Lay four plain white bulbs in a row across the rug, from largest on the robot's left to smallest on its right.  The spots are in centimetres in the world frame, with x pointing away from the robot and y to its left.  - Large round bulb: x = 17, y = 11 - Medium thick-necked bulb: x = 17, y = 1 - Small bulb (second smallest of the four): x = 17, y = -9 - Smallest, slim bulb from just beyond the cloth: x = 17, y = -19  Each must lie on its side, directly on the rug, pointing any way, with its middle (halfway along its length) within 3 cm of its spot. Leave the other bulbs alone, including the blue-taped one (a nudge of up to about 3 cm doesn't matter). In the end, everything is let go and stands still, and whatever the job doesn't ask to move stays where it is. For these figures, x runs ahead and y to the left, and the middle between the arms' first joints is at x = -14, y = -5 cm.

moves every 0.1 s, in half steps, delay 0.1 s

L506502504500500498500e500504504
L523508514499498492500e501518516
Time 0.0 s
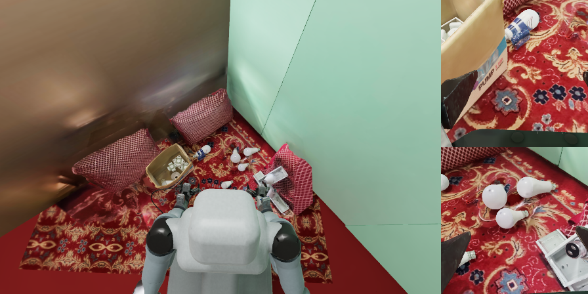C566 R559803324492556583599498511102e579730178 L456806329515556582599499483101e427733185

L551518532501498484500e500538532
L578526548500498476500e502556552
L601532559498498472500e501570570
L623532569496500470500e500578588
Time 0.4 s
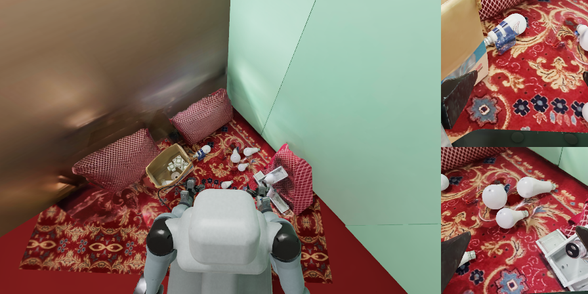C566 R559803324492556583599498511102e579730178 L469810337521553582598483486101e427741194

L646534573494506468500e502582606
L660532574492510471500e503580624
L666534570488512477500e504572640
L667532566487516481500e503562652
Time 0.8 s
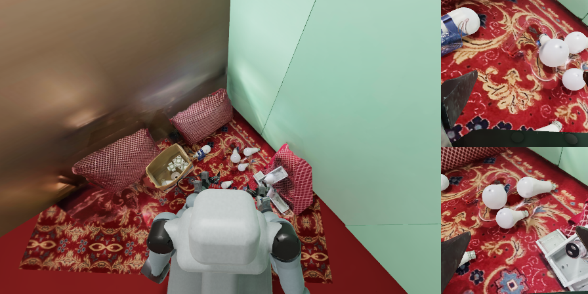C566 R559803324492556583599498511102e579730178 L500816352536553577591462484101e428755217

L657532561487518489500e504548662
L636538554486520497500e502532666
L614542550486520505500e504516666
L580544552489518513500e504500662
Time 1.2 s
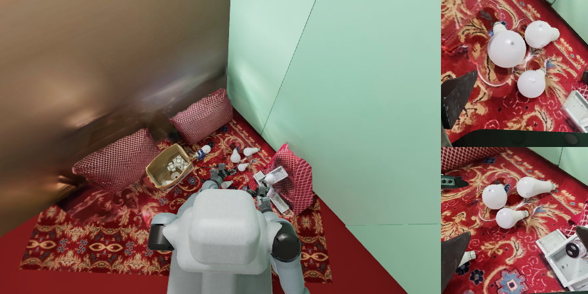C566 R559803324492556583599498511102e579730178 L526822361547557568586455478101e429763244

L550544552489516519500e503486652
L520544557492512525500e502474640
L496538560496508524500e501468624
L480532560496504524500e500464604
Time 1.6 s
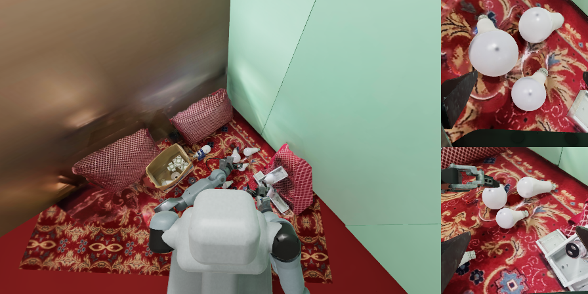C566 R559803324492556583599498511102e579730178 L535830371545567558589463473101e429761272

L468524555498502522500e500466584
L473512546499502516500e500472560
L480510528501500510500e501482534
L489506511e499492514
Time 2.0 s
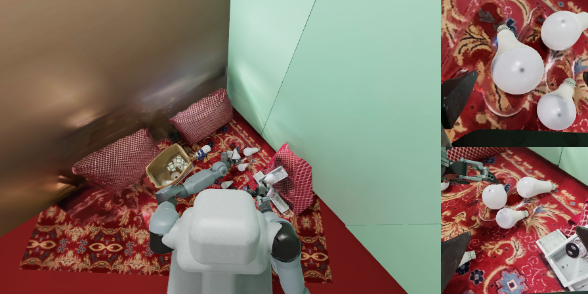C566 R559803324492556583599498511102e579730178 L531834380537573557593474473101e430755288

L496504500
hold
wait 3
L504520506
L513538513500502500500
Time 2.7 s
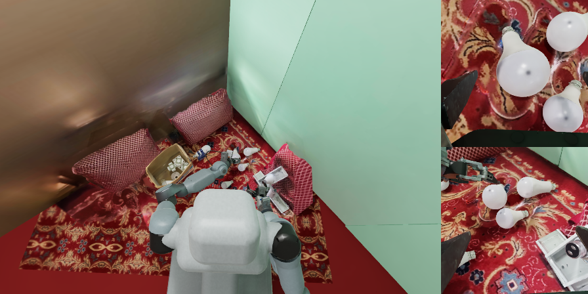C566 R559803324492556583599498511102e579730178 L530836382536574557593475473101e431754290

L517548513498504502500
L513548515500504502500
L513548517
L511554513500504502500
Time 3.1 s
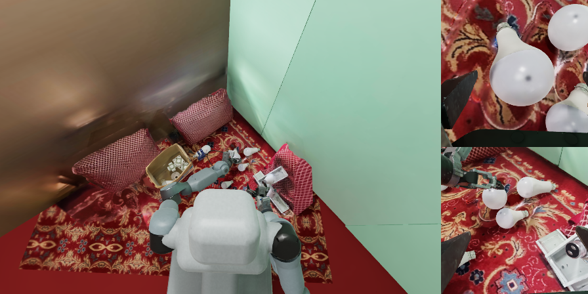C566 R559803324492556583599498511102e579730178 L534844384538574556592475471101e436754292

L511548511e534494522
L507542510
L507532508
L506524504
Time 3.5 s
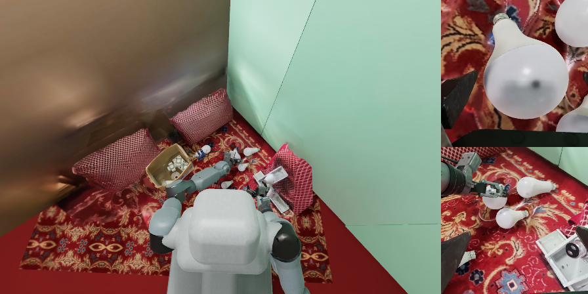C566 R559803324492556583599498511102e579730178 L536852386538574556592476469101e442754295

L502512504500500500460
L500504502500500500460
L502500500500500500460
L504498500500500500460
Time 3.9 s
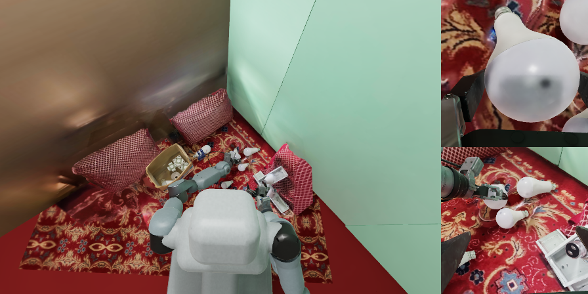C566 R559803324492556583599498511102e579730178 L536855386538574556592476470082e445754295

L504498500500500500460
L504498500500500500460
L489482487
L474466474
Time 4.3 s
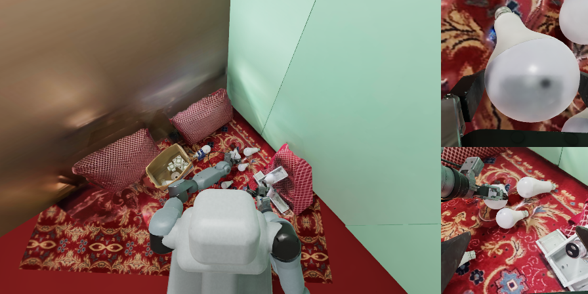C566 R559803324492556583599498511102e579730178 L536854386537574556592476470082e444754295

L476470472
L490480479e464494499
L497486484e476492504
L491490491
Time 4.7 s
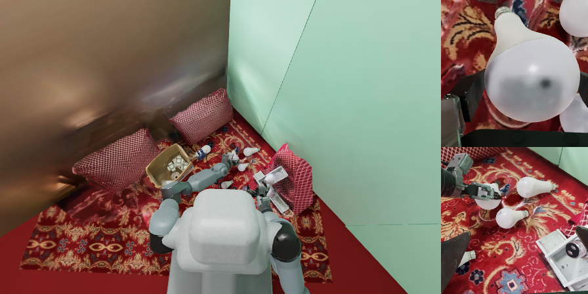C566 R559803324492556583599498511102e579730178 L531850382537574556592476470082e435754293

L493492490
L493494488
L491496487
L495498490
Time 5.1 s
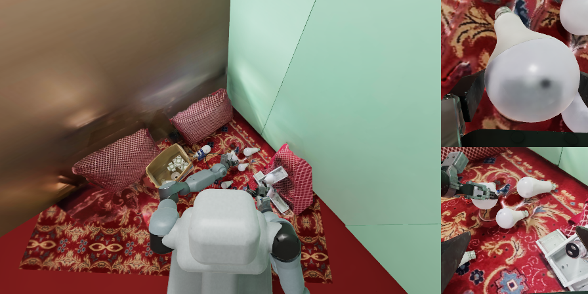C566 R559803324492556583599498511102e579730178 L529848380537574556592476470082e432753293

L500500494
L502500496
hold
hold
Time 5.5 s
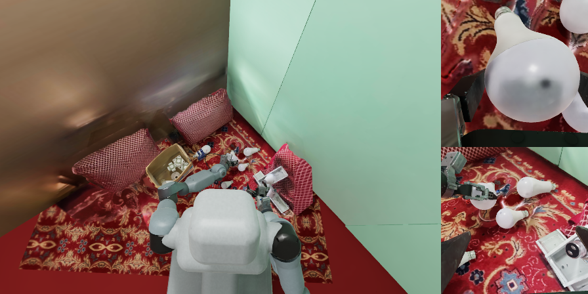C566 R559803324492556583599498511102e579730178 L529848380538574556592476470082e431753292

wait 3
L483494483
L466488468
L457486459
L465482458
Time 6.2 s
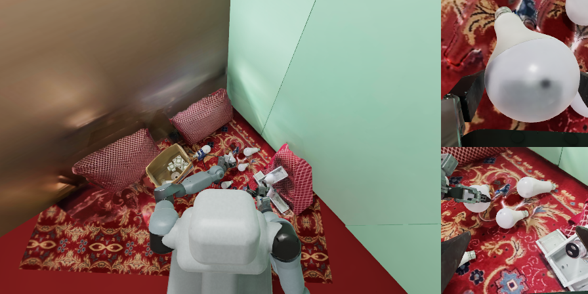C566 R559803324492556583599498511102e579730178 L524847376537574556592477470082e425752290

L465482458
L463484459
L461486459
L463488459
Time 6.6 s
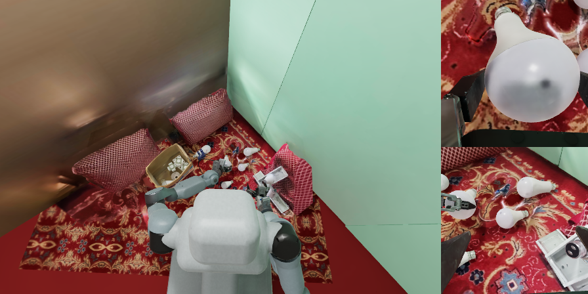C566 R559803324492556583599498511102e579730178 L514844366537574556592476470082e414750283

L463490459
L461490459
L461492459500498500490
L461494459
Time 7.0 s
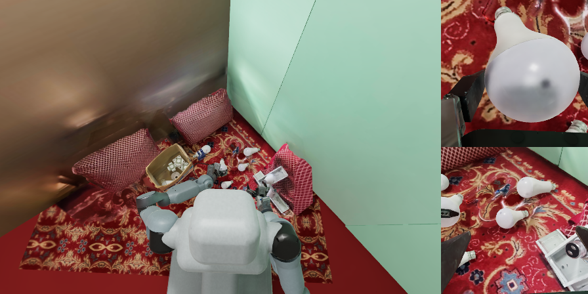C566 R559803324492556583599498511102e579730178 L505843358537574556593476471082e404747277

L463494457
L459496459
L461498457
L463500457
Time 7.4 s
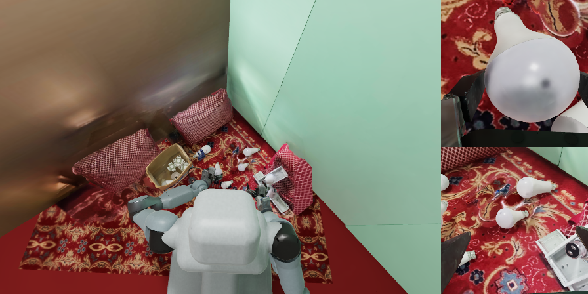C566 R559803324492556583599498511102e579730178 L498843351536575556593476472082e397744272

L463500457
L461502455
L461504457
L461506457500500498490
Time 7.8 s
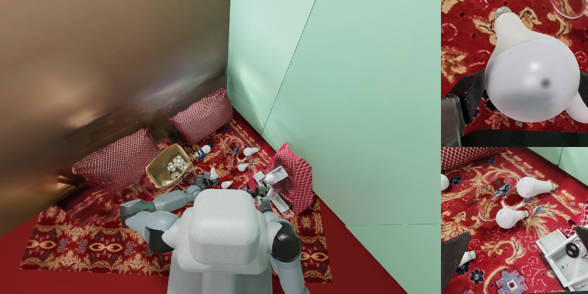C566 R559803324492556583599498511102e579730178 L489843343536574556593476471082e390739267

L461506457
L459508455
L459512455
L461514457
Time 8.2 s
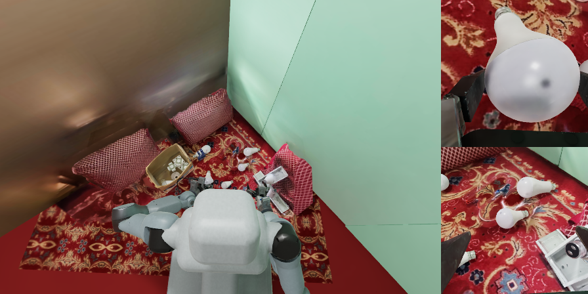C566 R559803324492556583599498511102e579730178 L481844334537574556593475472082e385734262

L461518459500500502490
L461522459
L465528462
L466534468
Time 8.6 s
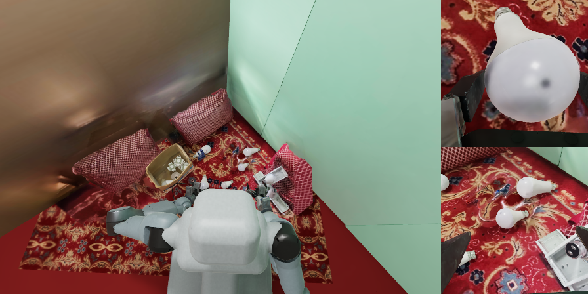C566 R559803324492556583599498511102e579730178 L473848327536574556593476472082e382731259

L479532482
L487532489
L498518496502500500515
L500508498500500500515
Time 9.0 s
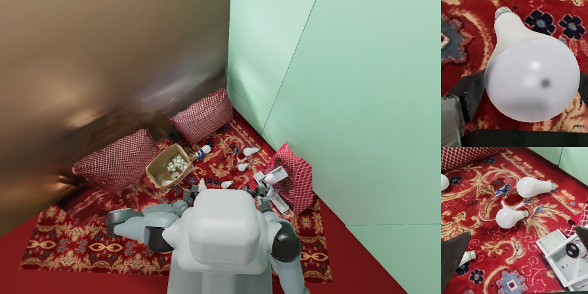C566 R559803324492556583599498511102e579730178 L469854323536574557593476472082e382731257

L500502500500500500514
L502500500500500500505
hold
hold
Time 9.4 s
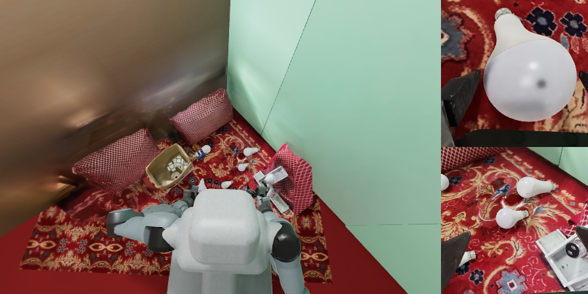C566 R559803324492556583599498511102e579730178 L469854323536574556593476472096e381731257

hold
L492476495
L483452487
L468430470
L463416461
L456416451
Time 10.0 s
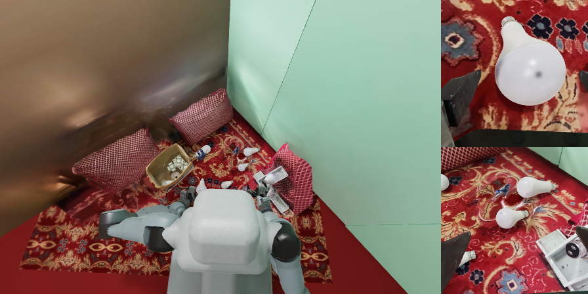C566 R559803324492556583599498511102e579730178 L464844319536574557593477472096e376722256

L458418445
L460428443498500498505
L460434443498502498505
L479462465
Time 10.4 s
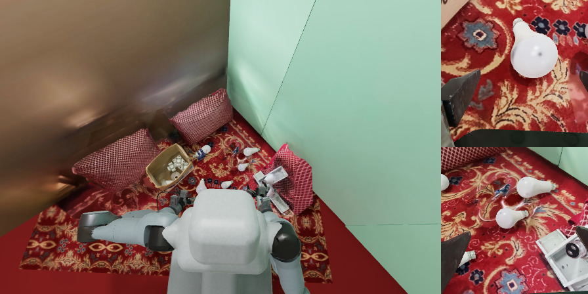C566 R559803324492556583599498511102e579730178 L454829310536574557593476472098e368705253

L495490484
L506498498
hold
hold
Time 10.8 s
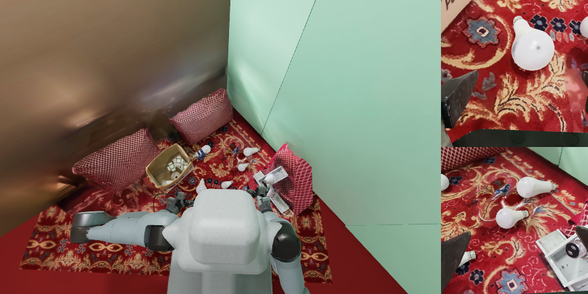C566 R559803324492556583599498511102e579730178 L452826307536574556593476472100e366699253

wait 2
R490508503498504502500e500508506
R464526505492512507500e499522518
R440542502489516509500e498534528
R440536498491510509500e498530524
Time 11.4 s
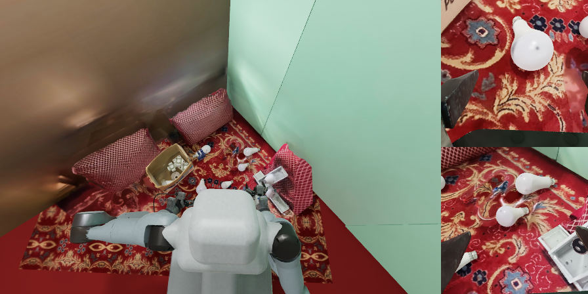C566 R554807325496559581600501504102e579733180 L453826307537574556593476472100e366699253

R466518499494504504500e499514512
R492506499
hold
hold
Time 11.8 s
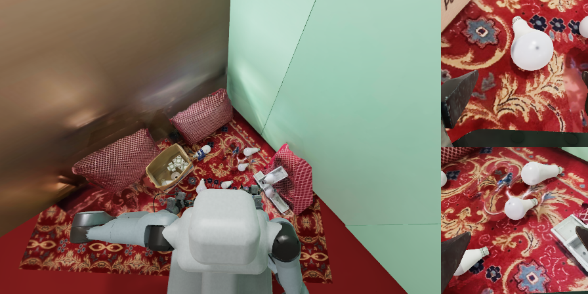C566 R550809325497561579600503502102e579736183 L453826307537574556593475472100e366699253

hold
R498500504502502502500e500504504
R495496518503508508500e501512512
R490496533505516514500e500526524
R486494549507522520500e497538538
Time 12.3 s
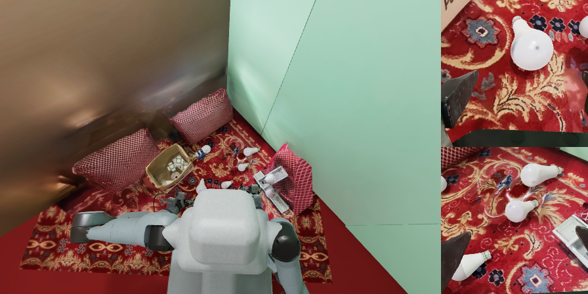C566 R549809327498560580600507497102e579738184 L453826307537574556593475472100e366699253

R480502554506528524500e496548550
R476508558502532528500e495554563
R466518555498534532500e495558575
R459530547492536533500e494558585
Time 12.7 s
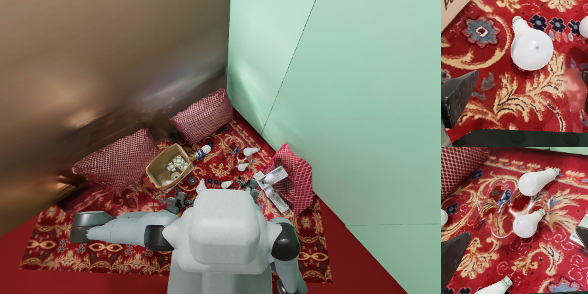C566 R546809337505558581594526476102e578747195 L453826307537574556593475472100e366699253

R450544536484536531500e495556593
R439554521476532532500e493552601
R428560505470528530500e496546603
R425562487466524525500e494538605
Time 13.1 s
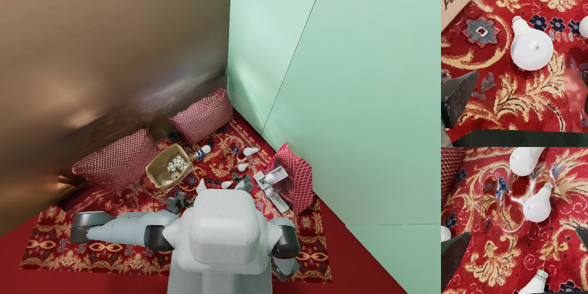C566 R536819342510571570576540449102e577757213 L453826307537574556593475472100e366699253

R422558474461520519500e494532605
R425552461459516515500e493524601
R432542455461510511500e495516591
R446532452464506507500e498510578
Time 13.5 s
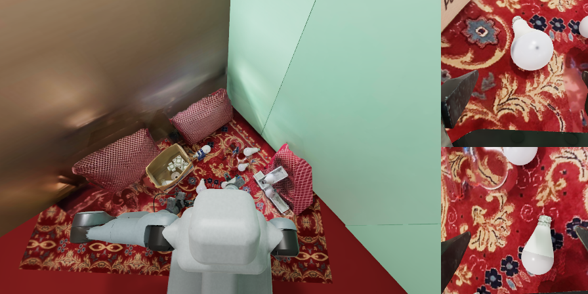C566 R520831335507589545561532428102e576763232 L453826307537574556593475472100e366699253

R461524457470506502500e499506564
R474514468478504502500e498502548
R484508479488500501500e500500528
R495502492e501500510
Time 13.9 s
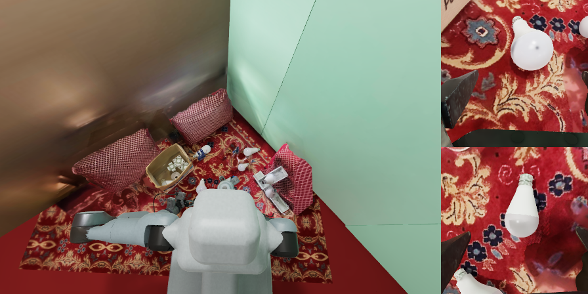C566 R513835326505596527558519421102e576764244 L453826307537574556593475472100e366699253

hold
hold
hold
hold
R498524506500500500482
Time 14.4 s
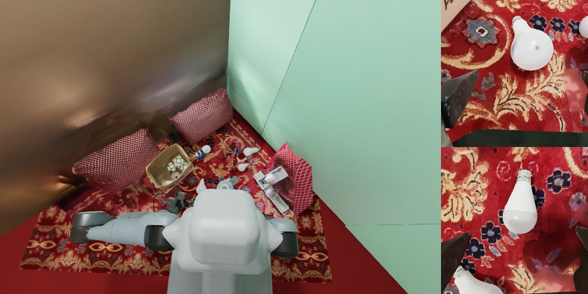C566 R512835326505597526558518421102e576764245 L453826307537574556593475472100e366699253

R495544510500500500482
R495556510500502498478
R495556510500502498487e500500528
R495556510498500500493e504498534
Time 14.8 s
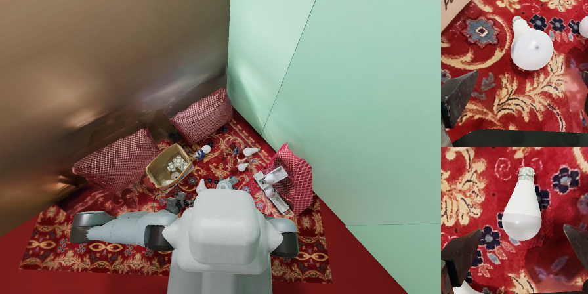C566 R511843327506596526557518420080e574765246 L453826307537574556593475472100e366699253

R501556514
R501552512
R497548508
R498536506e504498526
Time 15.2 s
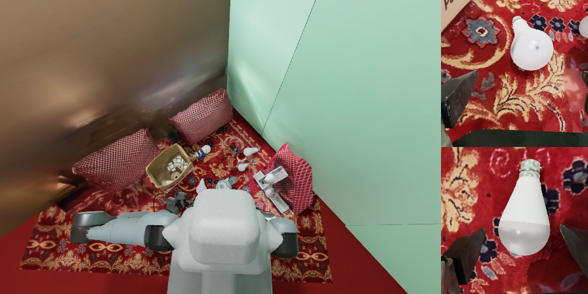C566 R510854330506597525558518420076e574765251 L453826307537574556593475472100e366699253

R500528504e510496529
R502514506502500498460
R500506502502500500460
R498500500500500500460
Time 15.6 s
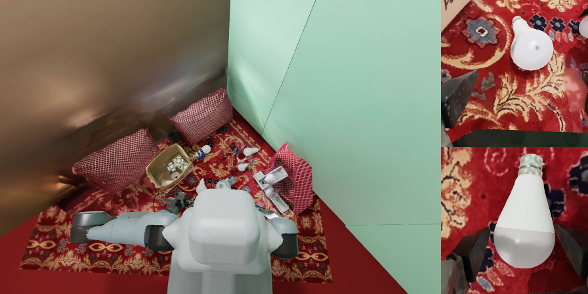C566 R510858331506597525557517420061e574764254 L453826307537574556593475472100e366699253

R500500500500500500460
R500500500500500500460
R498500502500500500460
R508482497500498500490
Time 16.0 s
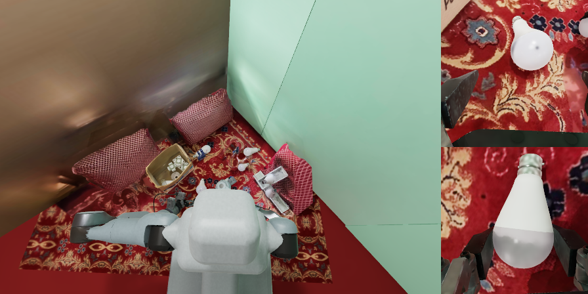C566 R510858331506597525557517420054e575764254 L453826307537574556593475472100e366699253

R520466493
R535452487502486500490
R543450485502476502490e586474498
R527468488500484502490e560480504
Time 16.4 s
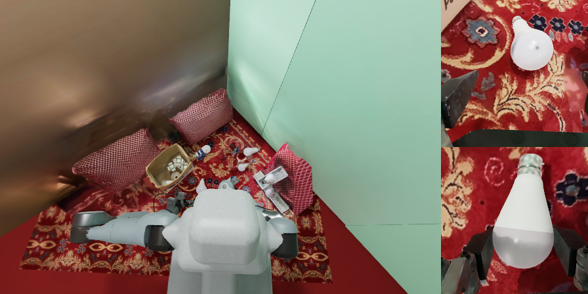C566 R516852329505597526563517424054e581763253 L453826307537574556593475472100e366699253

R504484500502494500490
R490492501
hold
hold
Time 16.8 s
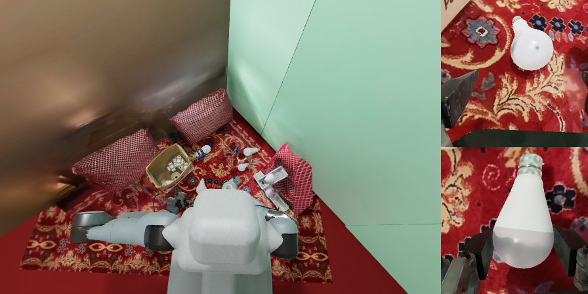C566 R518849328503596526566518427054e589760253 L453826307537574556593475472100e366699253

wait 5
R520490493500488500490
R537482485500476500490
R549484482500472500490
R545490479498472502490
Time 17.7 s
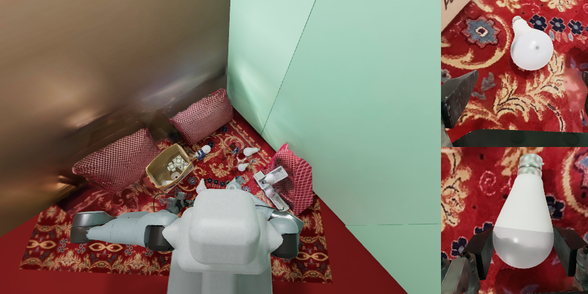C566 R523847326501596527574517435054e594757252 L453826307537574556593475472100e366699253

R547504479498472502490
R547514479500472500490
R542526477500474500490
R539534479500478500490
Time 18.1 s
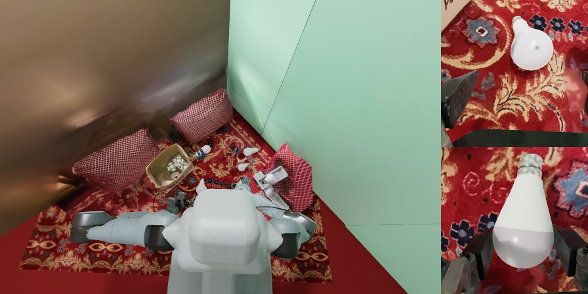C566 R532848323495596526585518451054e606751251 L453826307537574556593475472100e366699253

R533542484498486500490
R527544486498492498490
R515536491
R510530493
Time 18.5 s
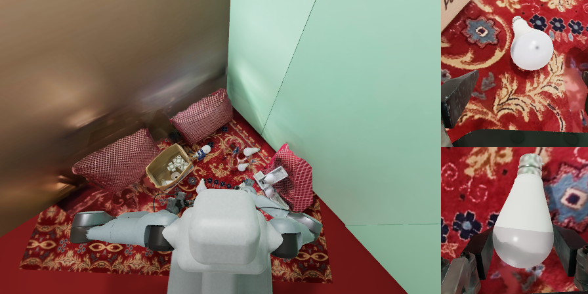C566 R538855321493596526589518459054e611747250 L453826307537574556593475472100e366699253

R504518496498500500518
R502510496498500500518
R500504498500500502516
R498502498500500502506
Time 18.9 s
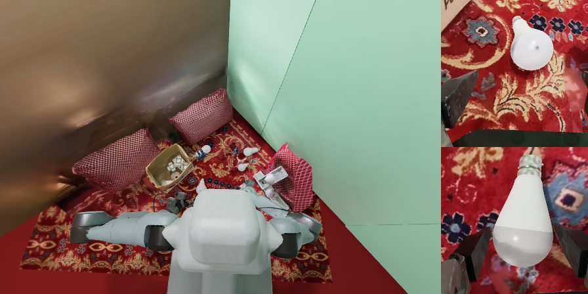C566 R538857320492596525589518459070e610748250 L453826307537574556593475472100e366699253

R502502496
R502502496
hold
R504480496
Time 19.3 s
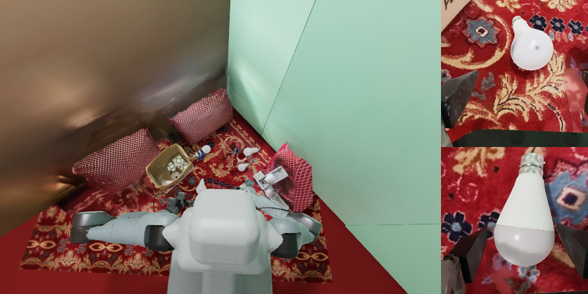C566 R538858320492596525589518459070e611747249 L453826307537574556593475472100e366699253

R506456496
R509426507502502500500
R509408517502506500500
R510408533506512500512
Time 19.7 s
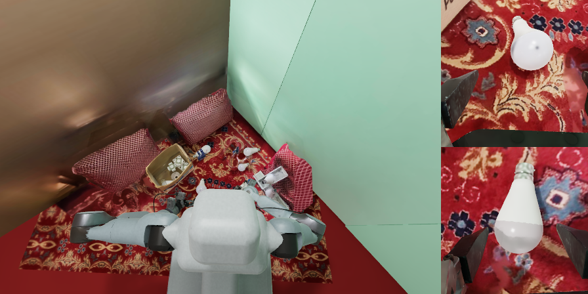C566 R541848319494597524589516457070e614745249 L453826307537574556593475472100e366699253

R509416543508518497512
R504452528506512500509
R495480512
R496498500
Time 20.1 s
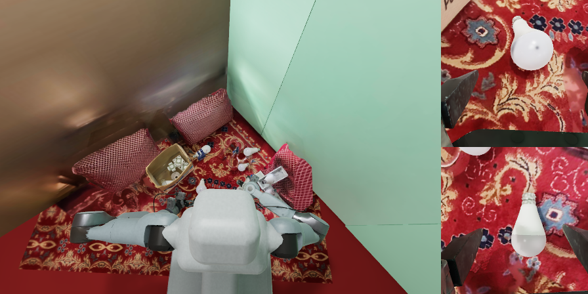C566 R543836325497596528585517450081e616743250 L453826307537574556593475472100e366699253

hold
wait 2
R500500530504506498500e484514507
R509500596512522493500e446544524
R518498659517542489500e399572542
